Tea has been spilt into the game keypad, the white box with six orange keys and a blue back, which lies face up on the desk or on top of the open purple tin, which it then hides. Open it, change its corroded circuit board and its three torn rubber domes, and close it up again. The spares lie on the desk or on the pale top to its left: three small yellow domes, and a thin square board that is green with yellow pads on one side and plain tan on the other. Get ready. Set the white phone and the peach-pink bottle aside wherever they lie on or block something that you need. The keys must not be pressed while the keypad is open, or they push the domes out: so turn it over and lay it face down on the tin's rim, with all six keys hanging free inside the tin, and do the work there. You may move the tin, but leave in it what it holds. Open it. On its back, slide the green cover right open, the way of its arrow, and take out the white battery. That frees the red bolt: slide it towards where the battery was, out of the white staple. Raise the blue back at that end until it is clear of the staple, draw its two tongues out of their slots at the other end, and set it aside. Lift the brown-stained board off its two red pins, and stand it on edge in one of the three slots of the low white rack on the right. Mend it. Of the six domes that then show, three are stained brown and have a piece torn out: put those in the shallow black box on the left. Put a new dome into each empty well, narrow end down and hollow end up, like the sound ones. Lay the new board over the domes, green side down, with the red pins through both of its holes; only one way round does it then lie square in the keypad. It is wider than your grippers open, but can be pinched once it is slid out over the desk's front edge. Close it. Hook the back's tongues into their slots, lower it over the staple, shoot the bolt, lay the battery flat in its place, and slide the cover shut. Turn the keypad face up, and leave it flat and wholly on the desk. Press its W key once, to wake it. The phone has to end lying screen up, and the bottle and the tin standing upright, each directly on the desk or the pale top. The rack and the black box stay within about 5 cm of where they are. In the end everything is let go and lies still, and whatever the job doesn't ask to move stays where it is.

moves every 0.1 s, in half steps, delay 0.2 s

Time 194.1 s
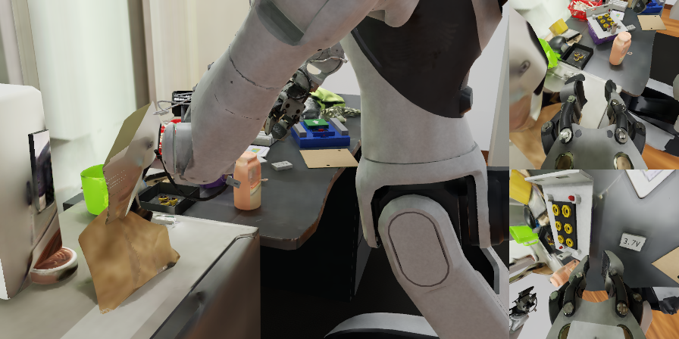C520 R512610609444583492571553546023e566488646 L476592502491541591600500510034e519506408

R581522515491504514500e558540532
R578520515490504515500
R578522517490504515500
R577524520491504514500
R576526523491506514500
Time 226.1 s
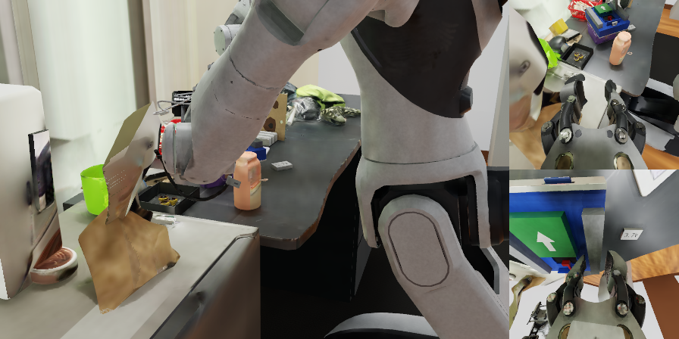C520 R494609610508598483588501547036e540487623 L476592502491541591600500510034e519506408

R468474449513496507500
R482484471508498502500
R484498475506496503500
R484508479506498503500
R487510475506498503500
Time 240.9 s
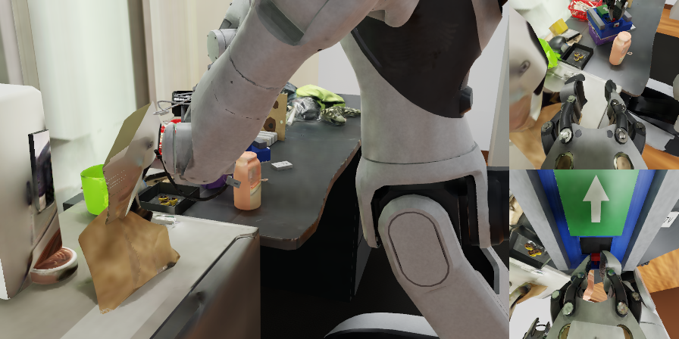C520 R487611590500600500589500546015e532485605 L476592502491541591600500510034e519506408

R501500497500500500514
R501500497500500500509
hold
hold
hold
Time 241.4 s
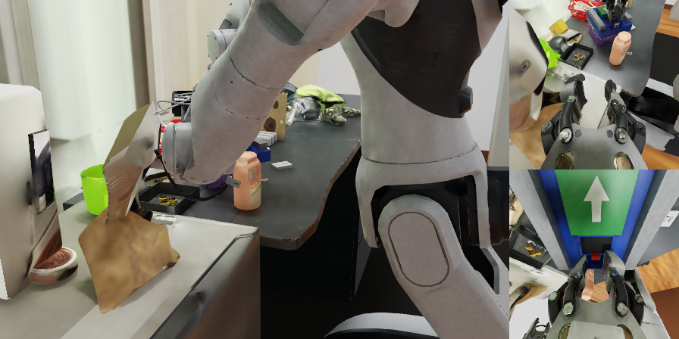C520 R487610589500600500589500546028e533484605 L476592502491541591600500510034e519506408

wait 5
R500488496500500500519
R498474492500500500519
R491480484500500500511
R489492479
R490500478
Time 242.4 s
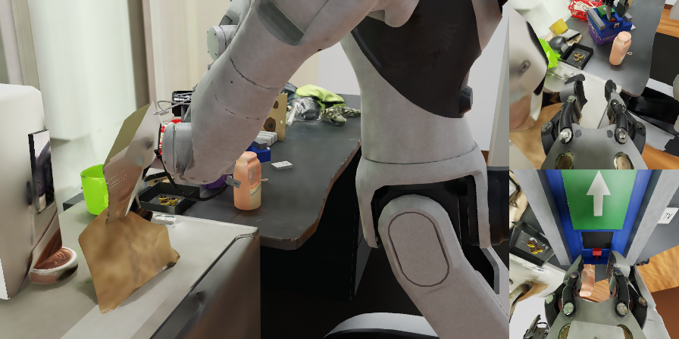C520 R487608588500600500589500546045e533483604 L476592502491541591600500510034e519506408

R494502485
R496502493500464500500
R499500498500428500500
R500500500500420500500e501506515
R501500502500420500500e499506512
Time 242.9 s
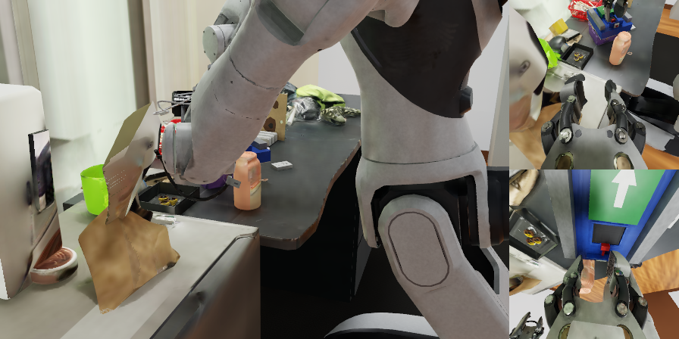C520 R485607584500600500578500563046e532483602 L476592502491541591600500510034e519506408

R503502496499420498500
R503502501501420497500
R501500506502420499500e499500498
R498498508503420501500e501502506
R500506500500456500500
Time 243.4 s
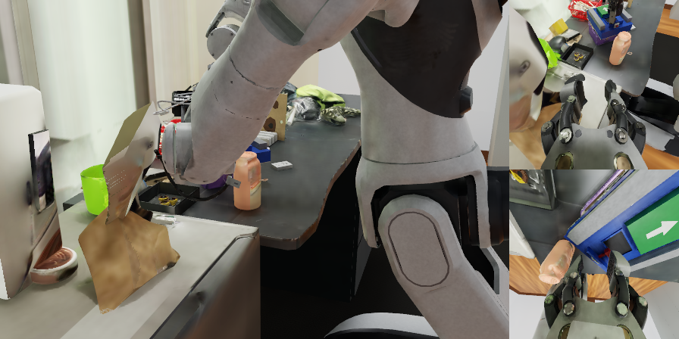C520 R485607583500600500511500599046e532483601 L476592502491541591600500510034e519506408

R503512501499490498500
R501514502
R500514504
R499510503
R499508503
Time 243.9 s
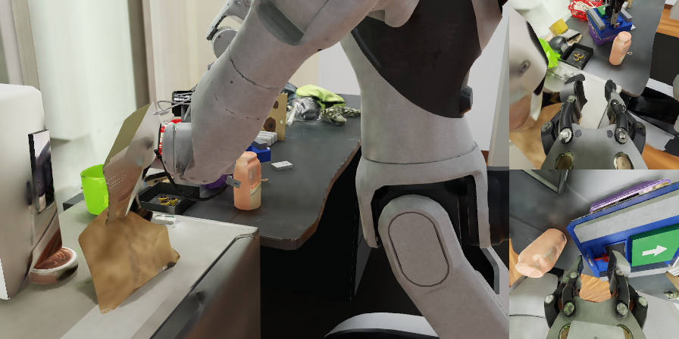C520 R485609583501600500483500599046e532485602 L476592502491541591600500510034e519506408

R499508503e498512513
R500506504502502499495e500510513
R500502500500502500495
R500502500500500500490
R500502500500500500490
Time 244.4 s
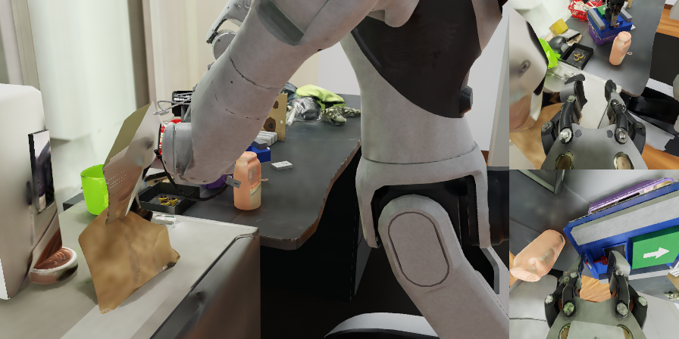C520 R485611583501600501483500599044e531487603 L476592502491541591600500510034e519506408

R502502499500500500490
R502502499500500500490
R503502501500500500495
R503502501500500500495
R503502501500500500495
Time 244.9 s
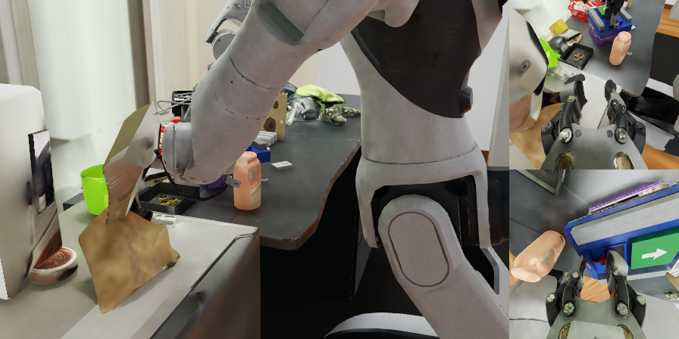C520 R485610583500600501483499599038e531487603 L476592502491541591600500510034e519506408

R503502501500500500505
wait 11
R503502501502500499514
R503502501502500499509
R503502501500500500505
hold
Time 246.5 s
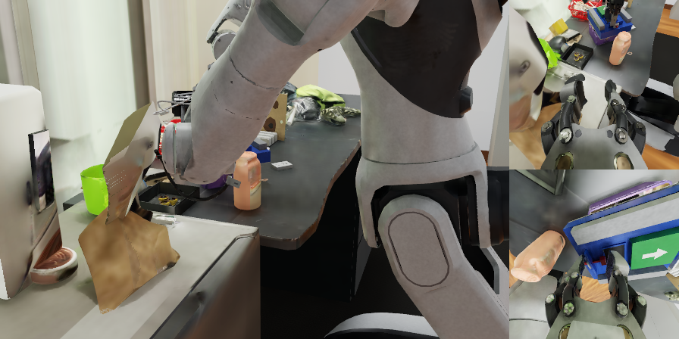C520 R485611583500600501483499599044e531487603 L476592502491541591600500510034e519506408

hold
hold
R498480501
R498462501
R503440505500516500500
R510426510500532500500
